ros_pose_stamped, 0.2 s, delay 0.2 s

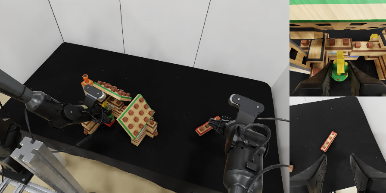R 233 -345 225, 66 -10 -75, -16 -99 -1, 46. L 240 96 107, 68 -17 -71, -24 -97 0, 30. Camera -133 -193 736, 60 20 -77, 32 -95 0
right_pose: {position: {x: 0.2331, y: -0.3447, z: 0.2249}, orientation: {x: 0.931, y: -0.076, z: 0.356, w: 0.025}}
right_gripper: {position: 0.0456}
left_pose: {position: {x: 0.2402, y: 0.0960, z: 0.1066}, orientation: {x: 0.918, y: -0.110, z: 0.379, w: 0.047}}
left_gripper: {position: 0.0299}

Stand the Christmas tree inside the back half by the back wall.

right_pose: {position: {x: 0.2330, y: -0.3445, z: 0.2246}, orientation: {x: 0.931, y: -0.076, z: 0.355, w: 0.025}}
right_gripper: {position: 0.0464}
left_pose: {position: {x: 0.2496, y: 0.0935, z: 0.1021}, orientation: {x: 0.917, y: -0.117, z: 0.379, w: 0.049}}
left_gripper: {position: 0.0000}
